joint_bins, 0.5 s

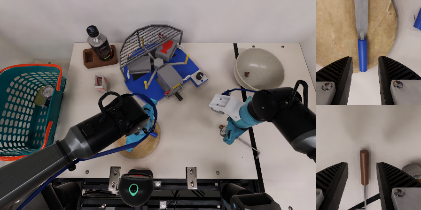R joints 4 84 -51 -3 63 -48, 233 -275 63, -2 -5 -100, 82 -57 1, 39. L joints -52 101 -73 0 63 -113, 221 17 71, 5 -5 -100, 88 -46 7, 33. Camera 145 -25 588, 30 0 -95, 1 -100 0

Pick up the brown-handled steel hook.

128 127 128 128 128 128 107 128 128 128 128 128 128 93
